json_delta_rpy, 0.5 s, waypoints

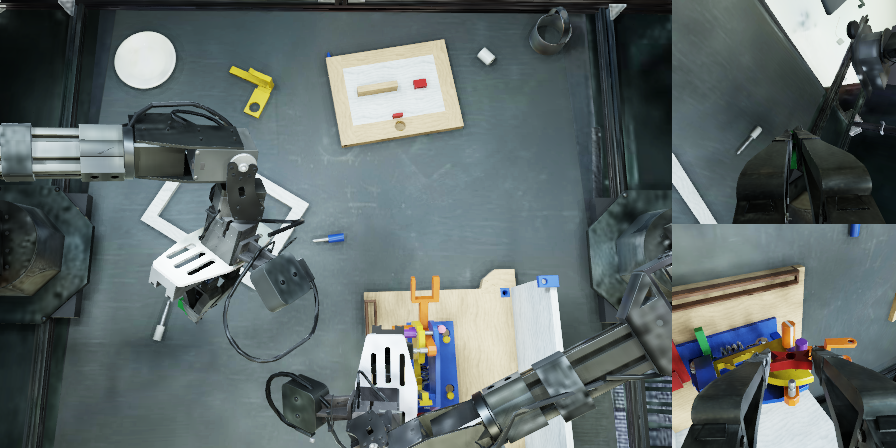R -136 -67 129, 45 -7 -89, 89 3 45, 30. L -90 166 181, -68 28 -67, -48 52 71, 0. Camera -122 3 857, 20 0 -98, 1 -100 0

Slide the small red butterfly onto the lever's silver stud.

{"right": {"position": {"x": 0.0, "y": 0.1, "z": 1.1}, "rotation": {"roll": 0.2, "pitch": 0.1, "yaw": -0.1}, "grip": 0.39}, "left": {"position": {"x": -16.2, "y": -141.2, "z": -31.2}, "rotation": {"roll": 15.3, "pitch": 8.2, "yaw": 29.6}}}
